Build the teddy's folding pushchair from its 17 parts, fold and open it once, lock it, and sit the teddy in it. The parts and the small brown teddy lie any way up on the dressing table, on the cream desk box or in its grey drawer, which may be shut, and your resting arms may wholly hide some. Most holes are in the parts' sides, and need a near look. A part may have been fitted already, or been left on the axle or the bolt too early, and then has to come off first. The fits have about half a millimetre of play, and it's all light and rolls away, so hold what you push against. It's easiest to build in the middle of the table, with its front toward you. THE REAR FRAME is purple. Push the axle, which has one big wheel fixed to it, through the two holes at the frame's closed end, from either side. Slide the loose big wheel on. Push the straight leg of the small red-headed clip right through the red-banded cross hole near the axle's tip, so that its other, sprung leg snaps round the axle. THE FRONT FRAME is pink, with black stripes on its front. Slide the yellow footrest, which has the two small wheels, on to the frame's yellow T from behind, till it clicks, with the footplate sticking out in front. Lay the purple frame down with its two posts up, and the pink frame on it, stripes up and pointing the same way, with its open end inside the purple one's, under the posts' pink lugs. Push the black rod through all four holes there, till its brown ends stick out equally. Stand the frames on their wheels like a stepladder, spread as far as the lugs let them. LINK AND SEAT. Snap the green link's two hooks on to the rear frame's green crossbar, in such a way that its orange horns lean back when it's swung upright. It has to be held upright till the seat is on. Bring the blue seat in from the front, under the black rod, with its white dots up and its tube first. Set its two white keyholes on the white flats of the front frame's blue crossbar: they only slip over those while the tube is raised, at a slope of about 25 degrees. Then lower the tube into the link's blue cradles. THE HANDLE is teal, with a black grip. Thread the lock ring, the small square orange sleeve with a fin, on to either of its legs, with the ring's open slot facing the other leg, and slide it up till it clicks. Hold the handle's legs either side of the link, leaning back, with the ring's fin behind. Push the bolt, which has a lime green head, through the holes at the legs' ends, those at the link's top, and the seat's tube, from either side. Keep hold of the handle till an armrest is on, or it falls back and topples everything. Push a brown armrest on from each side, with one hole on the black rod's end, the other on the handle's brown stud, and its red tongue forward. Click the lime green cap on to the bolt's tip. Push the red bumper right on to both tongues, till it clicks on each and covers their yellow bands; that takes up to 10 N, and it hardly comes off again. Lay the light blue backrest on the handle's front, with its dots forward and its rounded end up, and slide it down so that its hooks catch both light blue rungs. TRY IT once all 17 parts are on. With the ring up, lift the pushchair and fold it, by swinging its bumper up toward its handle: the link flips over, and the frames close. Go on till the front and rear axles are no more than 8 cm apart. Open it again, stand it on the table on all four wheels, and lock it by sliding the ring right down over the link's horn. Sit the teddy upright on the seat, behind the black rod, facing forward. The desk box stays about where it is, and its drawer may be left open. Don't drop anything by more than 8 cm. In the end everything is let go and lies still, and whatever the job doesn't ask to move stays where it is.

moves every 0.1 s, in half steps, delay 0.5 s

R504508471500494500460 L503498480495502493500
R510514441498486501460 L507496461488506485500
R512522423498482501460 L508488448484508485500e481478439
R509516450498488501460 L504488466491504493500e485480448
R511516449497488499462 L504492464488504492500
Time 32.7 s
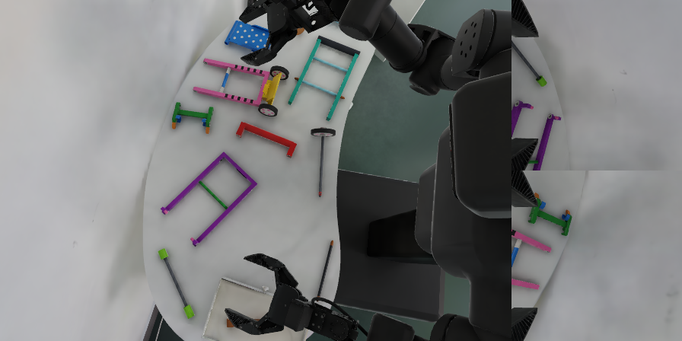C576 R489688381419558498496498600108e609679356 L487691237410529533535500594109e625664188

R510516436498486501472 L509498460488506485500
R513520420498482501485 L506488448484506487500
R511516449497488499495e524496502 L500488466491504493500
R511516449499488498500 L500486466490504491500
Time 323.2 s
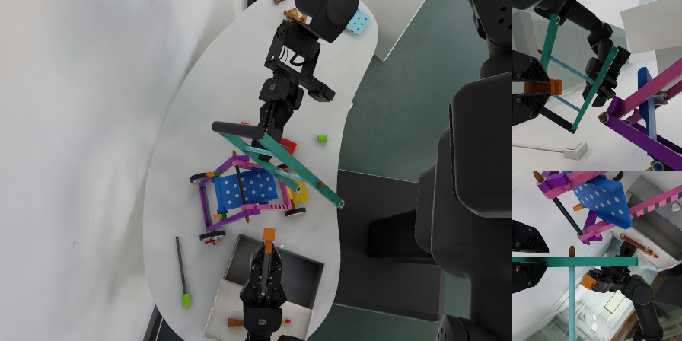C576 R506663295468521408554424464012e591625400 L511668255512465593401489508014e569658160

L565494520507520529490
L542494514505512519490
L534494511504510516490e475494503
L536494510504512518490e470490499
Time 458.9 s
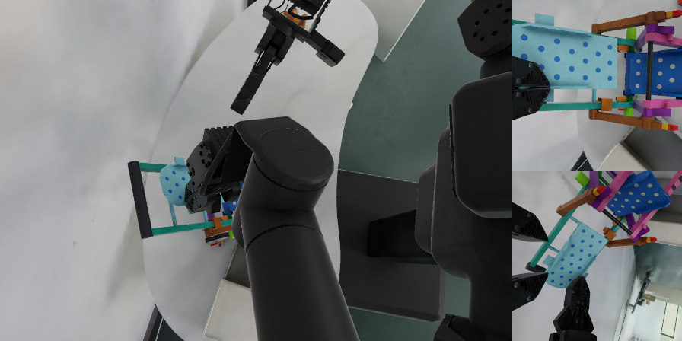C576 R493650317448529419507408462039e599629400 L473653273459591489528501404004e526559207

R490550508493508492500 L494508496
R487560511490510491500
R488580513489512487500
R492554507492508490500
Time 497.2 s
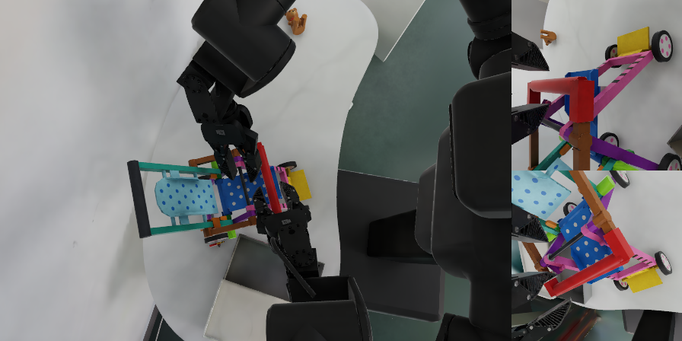C576 R497667288519585450591466477037e545575359 L512677284483571568403501475040e527578174

R468486501487534483500
R468486501489534483500
R467488502489534483500
R467488502487534483500
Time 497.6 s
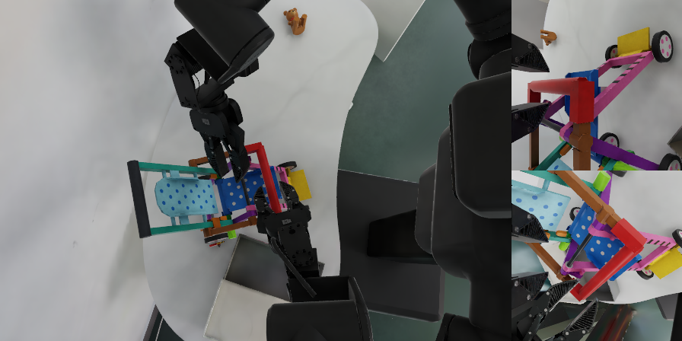C576 R492664287516578440580454462037e544578360 L512676284483571569403501475039e527578174

R467490504487534483500
R468488506489534483500
R468488506489534483500
R468488506489534483500e504522522
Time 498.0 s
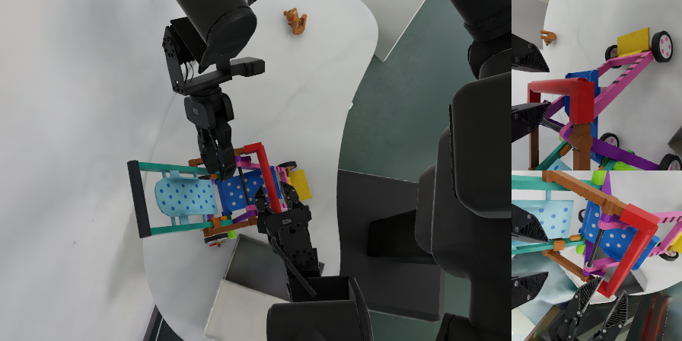C576 R486661287509571430563442449037e543581362 L512676284483571568403501475039e527578174

R470490505489534483500e507522525
R468486501485534484500
R469488503487534483500
R474492505488534481500
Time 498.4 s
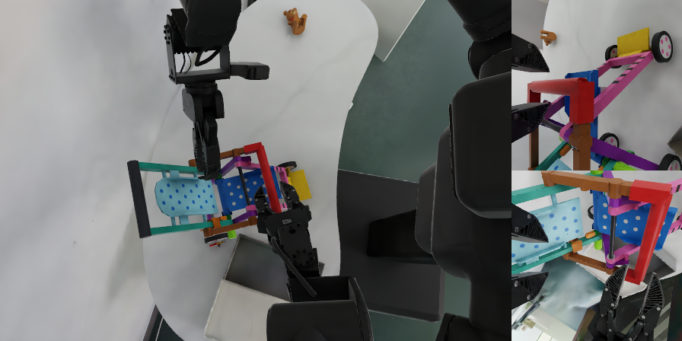C576 R480658287499564423541430442037e543584364 L512676284483571568403501475039e527578174

R474490504489532483500
R474490504489532483500
R473488502487532483500
R475490503487532483500
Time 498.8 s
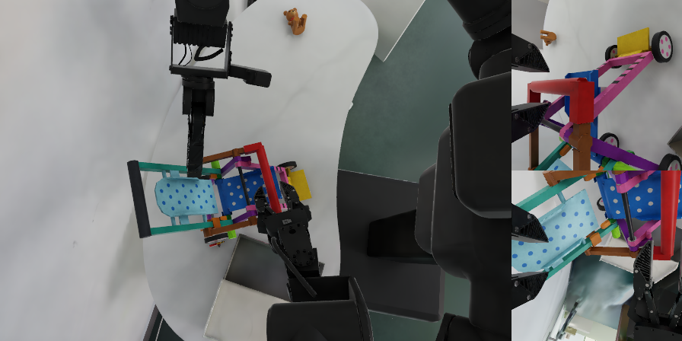C576 R473655287487558419517421441037e545587368 L512677284483571568403501475039e527578174

R475488503489534483500
R475486501489534483500
R474486499490532485500e519504523
R475488501490532485500e516508520
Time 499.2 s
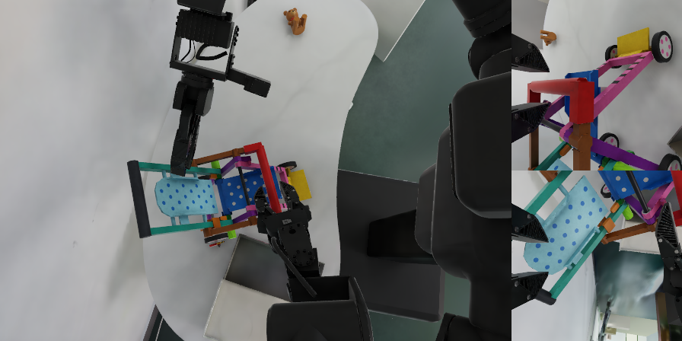C576 R467653287474553419492415447037e548588372 L512677284483571568403501475039e527578174

R488488496490518491500
R492490495493514492500
R484488497492520490500
R486488497492518490500
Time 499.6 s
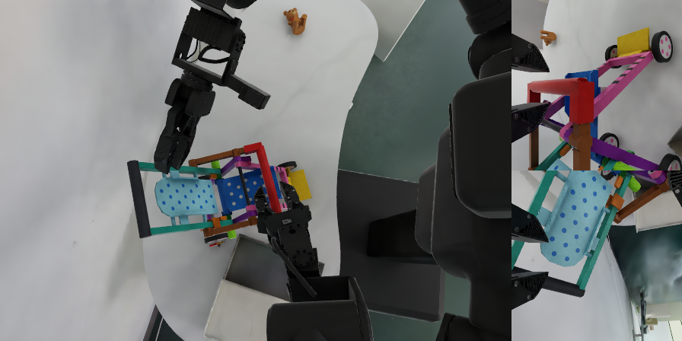C576 R461651288460551423469414459037e551587376 L512677284483571568403501475039e527578174

R492490497496508495500
R490490497497510497500
R489488498495514493500
R490486495493514494500
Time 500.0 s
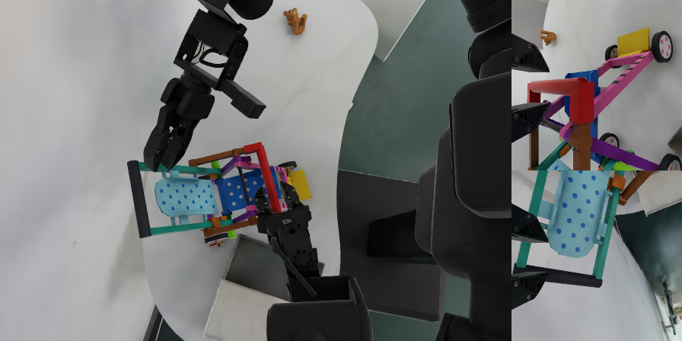C576 R457649288452550428456415471037e553588379 L512677284483571568403501475039e527578174

R486488497493514494500
R492490497496510495500
R496492495
R500494494
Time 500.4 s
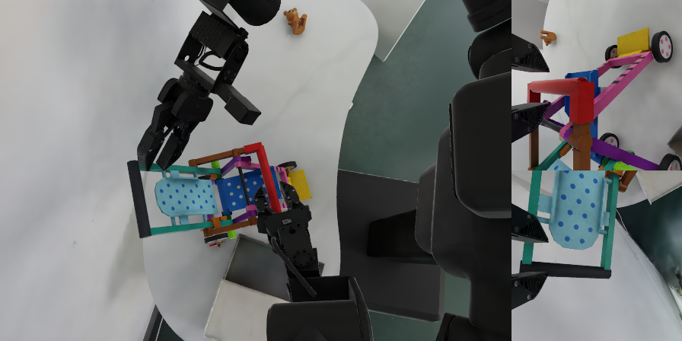C576 R454648288448550431449417479037e554587379 L512677284483571568403501475039e527578174

R500496496
R499496496
R499496496
R499496498
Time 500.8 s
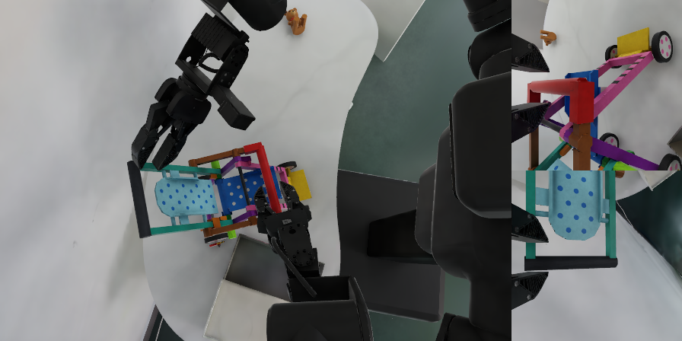C576 R452647289444550434443419486037e554586379 L512677284483571568403501475039e527578174

R500498500
hold
hold
hold
R491508488 L497512510
